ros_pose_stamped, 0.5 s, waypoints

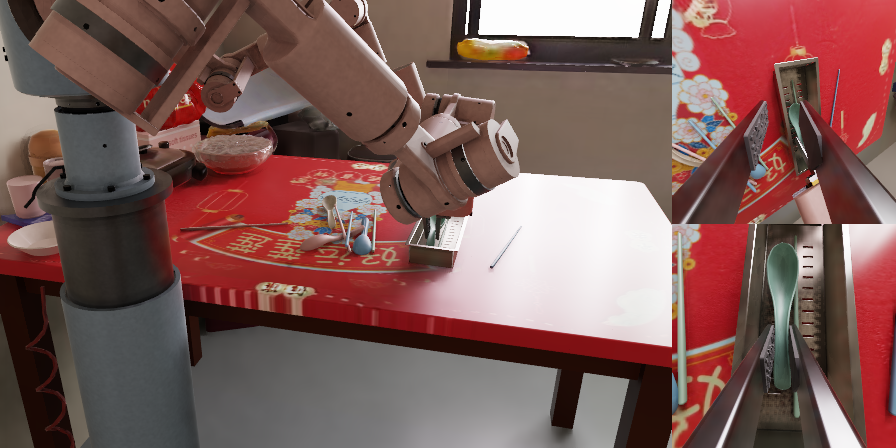R 583 -26 33, 38 39 -84, 71 -70 0, 12. L 629 118 143, 32 -25 -91, 49 -78 38, 29. Camera -105 -867 493, 45 81 -38, 87 -49 0
right_pose: {position: {x: 0.5828, y: -0.0255, z: 0.0332}, orientation: {x: -0.884, y: -0.371, z: -0.263, w: 0.110}}
right_gripper: {position: 0.0125}
left_pose: {position: {x: 0.6294, y: 0.1177, z: 0.1432}, orientation: {x: 0.937, y: 0.282, z: 0.121, w: 0.168}}
left_gripper: {position: 0.0291}

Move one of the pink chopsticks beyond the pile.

right_pose: {position: {x: 0.5821, y: -0.0255, z: 0.0288}, orientation: {x: -0.884, y: -0.371, z: -0.264, w: 0.106}}
right_gripper: {position: 0.0245}
left_pose: {position: {x: 0.6295, y: 0.1177, z: 0.1434}, orientation: {x: 0.937, y: 0.282, z: 0.121, w: 0.168}}
left_gripper: {position: 0.0299}
